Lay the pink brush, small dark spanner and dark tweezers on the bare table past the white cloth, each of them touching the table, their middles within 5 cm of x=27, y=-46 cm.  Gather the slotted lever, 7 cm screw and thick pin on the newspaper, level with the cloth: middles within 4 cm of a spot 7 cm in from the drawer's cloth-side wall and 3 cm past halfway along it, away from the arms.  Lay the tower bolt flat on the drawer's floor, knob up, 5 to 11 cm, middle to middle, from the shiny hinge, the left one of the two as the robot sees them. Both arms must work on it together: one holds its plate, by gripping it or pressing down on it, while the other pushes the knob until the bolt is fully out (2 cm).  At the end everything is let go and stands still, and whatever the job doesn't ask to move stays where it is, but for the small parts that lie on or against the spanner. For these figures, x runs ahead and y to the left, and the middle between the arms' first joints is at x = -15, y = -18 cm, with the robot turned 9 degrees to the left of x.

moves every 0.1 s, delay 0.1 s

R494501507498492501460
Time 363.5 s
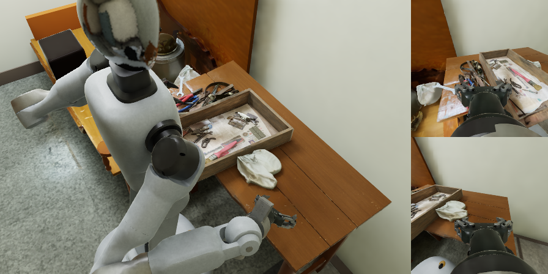C550 R565752386557556560574496433103e441714310 L475754526578559522527500404102e347704449

R488501514495484502460
R483502521491474503460
R478504527489467504466e576470447
R477503529488464502479e590464452
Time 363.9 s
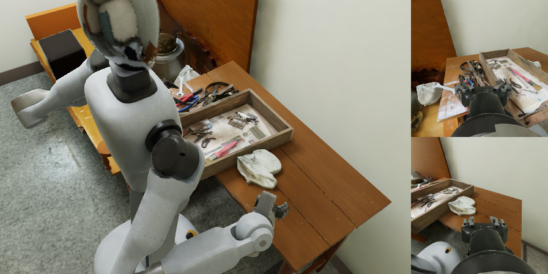C550 R558752395532564569592495462052e459708299 L475754526578559522527500404102e347704449

R474504531488462500489
R474503532489462497500
R475503532489462494500
R474502532490462491500
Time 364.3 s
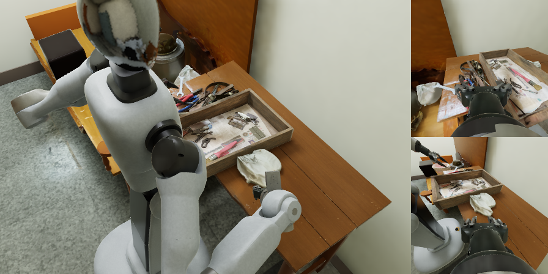C550 R547754408497575566598490517041e498688290 L475754526578559522527500404102e347704449

R474501532491462490500e619391525
R474502530491462488500e626341565
R470507529489460487500e610359597
R469507527488458485500e582397609
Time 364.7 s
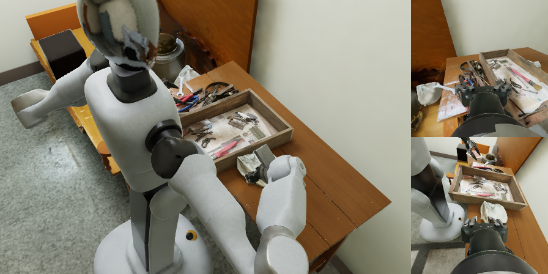C550 R538753421480583552575480562041e537654306 L475754526578559522527500404102e347704449

R469505531490458485500e558438606
R470503533493460486500
R473502533494462486500
R473501532494463486500
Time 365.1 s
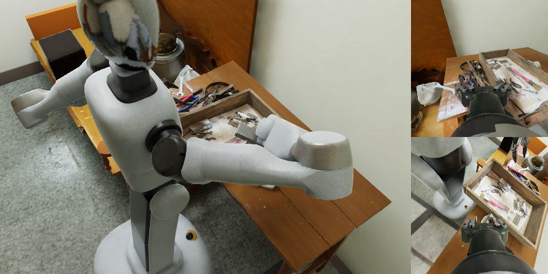C550 R527754434476593527524478595041e557628346 L475754526578559522527500404102e347704449

R474500533495463486500
R474501534495462486500
R474502534495463486500
R474509534495463486500e487507580
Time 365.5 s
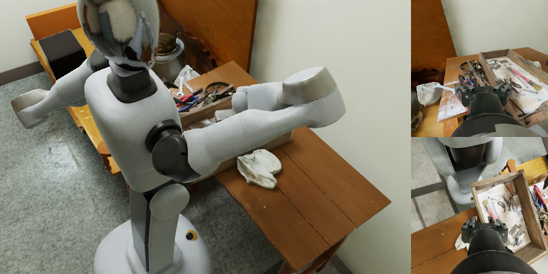C550 R517754448486599509468487594041e556622382 L475754526578559522527500404102e347704449

R474515535495463486500e486520577
R478531525496475492500
R487544515498487496500
R496540503498495498500e512546518
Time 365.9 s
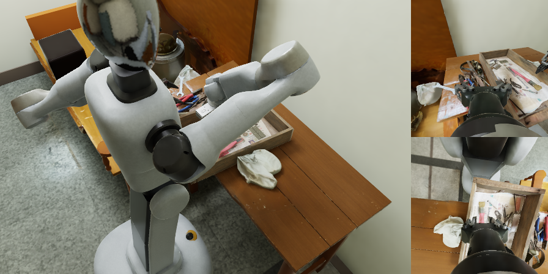C550 R509766458499600501434498575041e553629406 L475754526578559522527500404102e347704449

R498528500e519545501
R496513501
R498504501
hold
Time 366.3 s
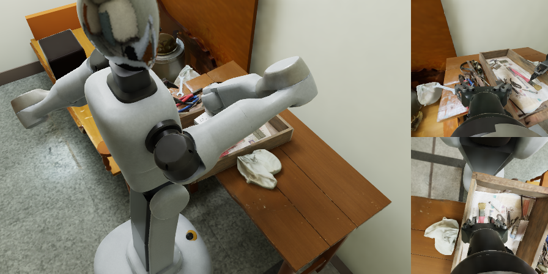C550 R509773458499600500433499574041e556640409 L475754526578559522527500404102e347704449

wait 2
R500502499497500504500
R499504498494500508500
R500505499493501509500e515531488
R499506499492500508500e516538487
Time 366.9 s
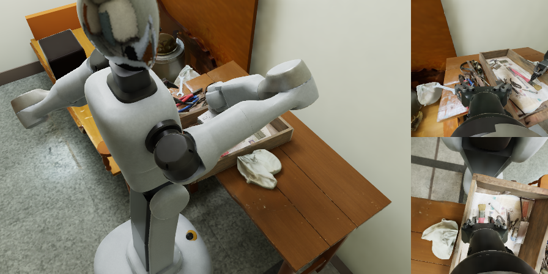C550 R509774457491599493433500574041e558644408 L475754526578559522527500404102e347704449

R497507501496501506500
R498506503
R500506501e506520493
R500507501e506523493
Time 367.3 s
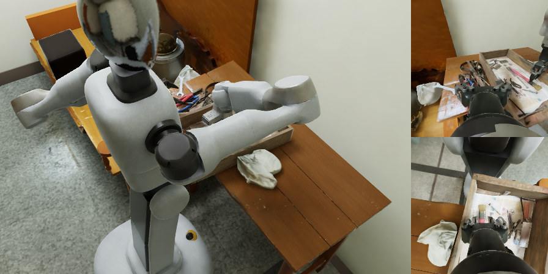C550 R508776457487599489433499574041e561654405 L475754526578559522527500404102e347704449

R497507500
R498506501
R500506500
R500507500e502514497
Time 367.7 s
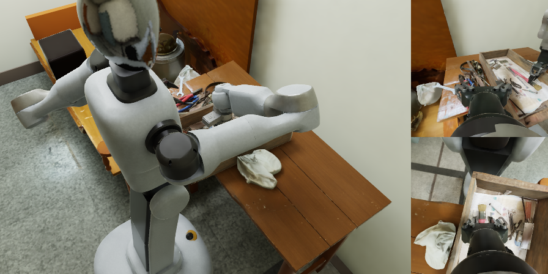C550 R508779457486598489433499574041e563659404 L475754526578559522527500404102e347704449

R500507500e502515497
R498506500
R500505501
R500505500
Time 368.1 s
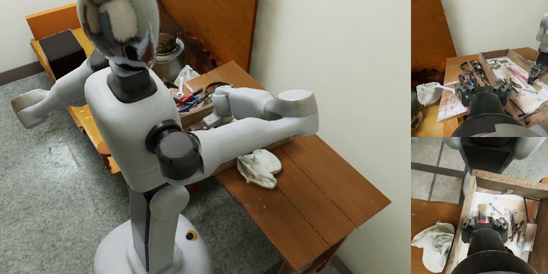C550 R508781457486598489433499575041e563663403 L475754526578559522527500404102e347704449

R499505500
R499506500
R499506500
R500500500
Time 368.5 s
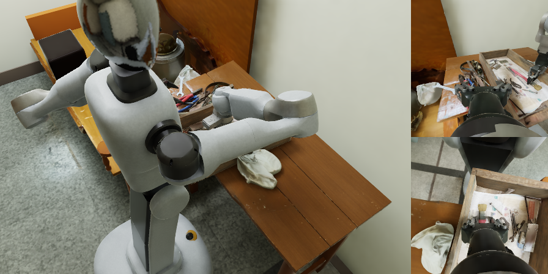C550 R508782457486598489433499575041e563663403 L475754526578559522527500404102e347704449

hold
R500500500
R500499499
hold
R500499500500500500460
R500498500500500500460
R500499500500500500470
R500499500500500500473
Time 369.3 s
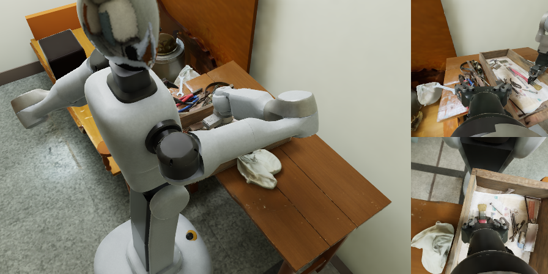C550 R508782457486598489434499575028e563662403 L475754526578559522527500404102e347704449

R500499500500500500473
R500499500500500500473
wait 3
R500485500
R500470500
R503451500 Le493488509
R505441496 Le491485512
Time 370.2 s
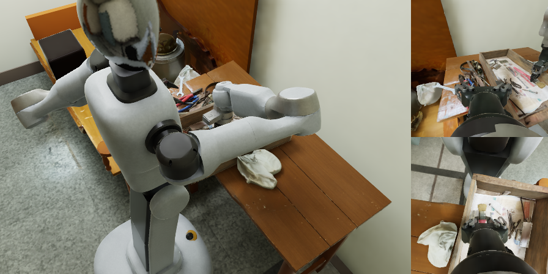C550 R508771456485598488434499575028e564656398 L475754526578559523528500404102e347703450

R521449482e508469459
R535462466501501499490e510473443
R544481453 Le493488510
R546493451500502500490 Le492484512
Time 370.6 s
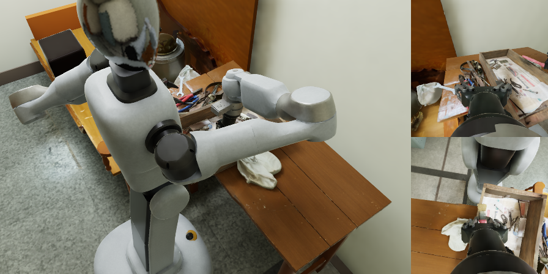C550 R520754445486599490434498575028e566646380 L475754526578559522528500404102e345701452

R546500448499503500490
R547500448500503500490e494492433
R546500448500503500490e489493434
R547500448500504500490 Le493486512
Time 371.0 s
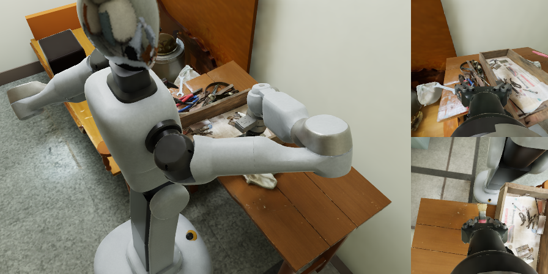C550 R539754424486598490437499577028e565644353 L475754526578559522527500404102e343697456

R546501449500503500490 L503500490500508502460e490478528
R548501449499503500490 L506501479501516505460
R548500450499504500490e479504452 L509499470502525508460
R550500450500504500490e472425502 L511499462502532509460
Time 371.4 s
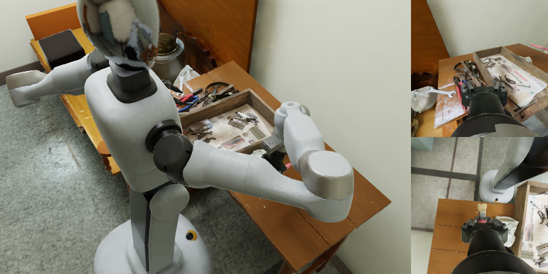C550 R558754403485598490439499579028e559640336 L477754517577564506506502400061e342690471

R548506450500504500490 L513499458504535511460
R561506431497504498490e470389574 L513500457505536511469e522469593
R561524424496506497490e485440552 L514499455508537512484e536467596
R549543430496505497490e503486534 L514500455510536512495
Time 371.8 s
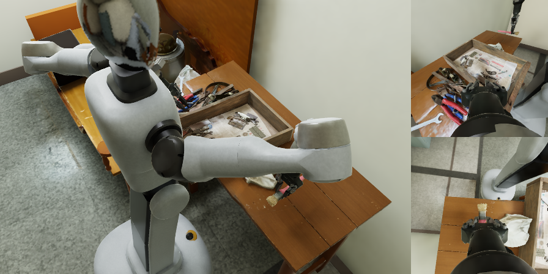C550 R570761392483598494440495580028e555624344 L482754499559577475455506411019e352679504

R522551454496503498490 L514499455513535511500
R497552482 L513499455515534511500
R493537495e515520520 L512499454517533512500
R496524496e510511522 L512500456519533511500
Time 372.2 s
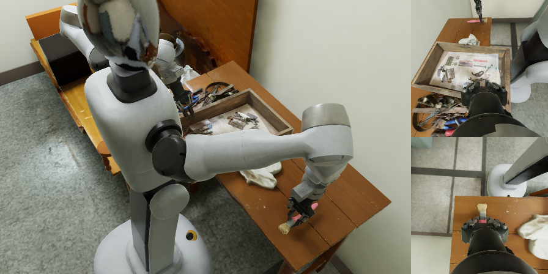C550 R575780380485598492443498582028e559625353 L488754481531591472418510444018e387660535

R501510497499500500514 L510503458520533511500
R501504497499500500512 L507508464523534512500e682388468
R501488499500500500511 L511522463523534511500e681420431
R500476499e489476509 L514534461522534510500e667453402
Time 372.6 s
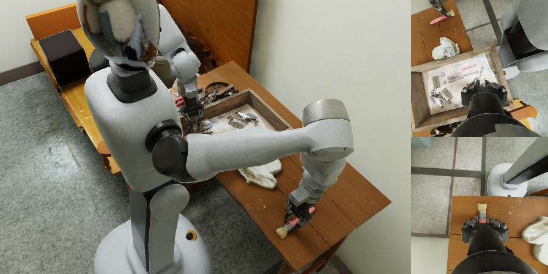C550 R575781379485598491442499582039e559624357 L491757466508599490401506487018e445631536

R500460503500500500506e480463511 L509547473513521507500e616495425
R499451504499499500505 L506552486504508502500e566525460
R495453516 L499540498
R490459526e475465524 L498526497
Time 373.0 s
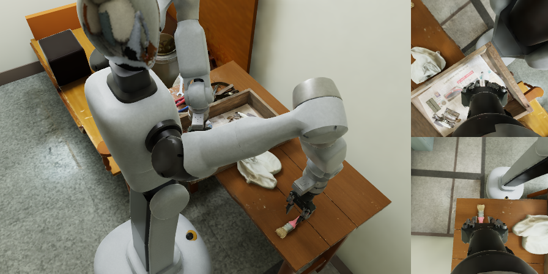C550 R574764383484598491443498582043e552612361 L493775460501600501400501506018e482626515

R489470525e479472531 L500513497e514501484
R492478518 L499506497e511492481
R495490508 L500502499
R499497502 L499502497
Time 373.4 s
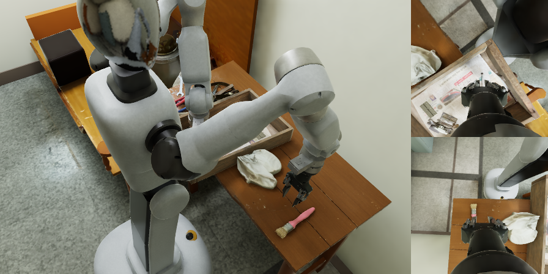C550 R570754391484598491442498582043e545604367 L494778460501600501400501506018e486627512

L499502496
Re499499505 L499501496
Re499499505 L499501497
hold
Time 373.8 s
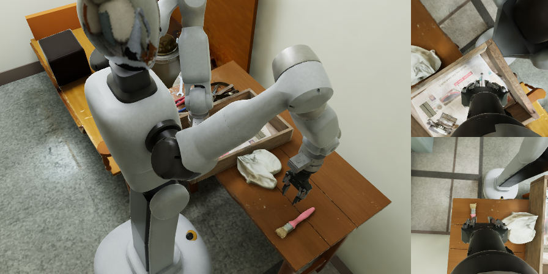C550 R570754391484598491442498582043e545603368 L493778460501600501400501506018e486627511

hold
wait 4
L501504500500502500500
L502508501500504500500
L501509503
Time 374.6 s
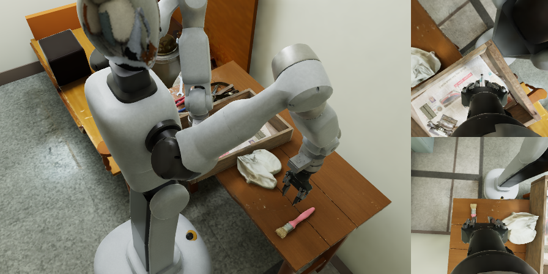C550 R570754391484598491442498582043e544603369 L494780459501600500400501509018e487628511

L500508503
L500506501
L500504501
L500503502
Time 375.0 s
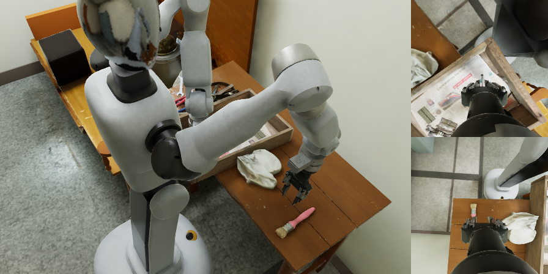C550 R570754391484598491442498582043e544603369 L494782459501600500400501510018e489630510

L500503502e503500495
L501503502e504500495
L501503502
L501503502501499500482
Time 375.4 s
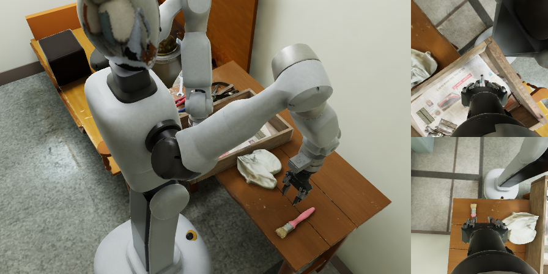C550 R570754391484598491442498582043e544603369 L493783459501600500400501510018e490630509

L501503502501499500482
L502501502501500499489
L501500502
L501500502
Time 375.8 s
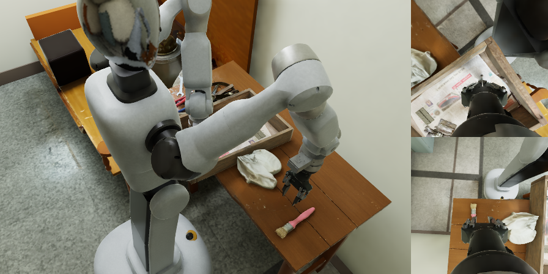C550 R570754391484598491442498582043e544603369 L493783459501600501400501509005e490630509

L501501502
L501501502
L501500502
L501500502
L501501502
L501485502
L502469503500501500496
L522470510500515500496
